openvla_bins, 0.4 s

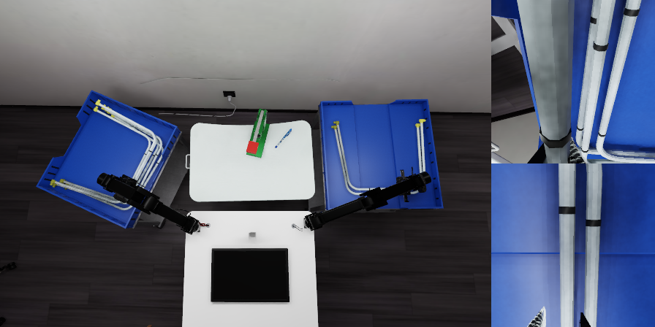R 855 133 1657, 17 19 97, 2 98 -20, 23. L -607 95 1625, 15 -8 99, -91 -40 11, 13. Camera 1712, -2 -20 -98

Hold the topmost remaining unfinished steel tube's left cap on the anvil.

132 131 148 128 129 129 71 129 137 170 128 128 128 0
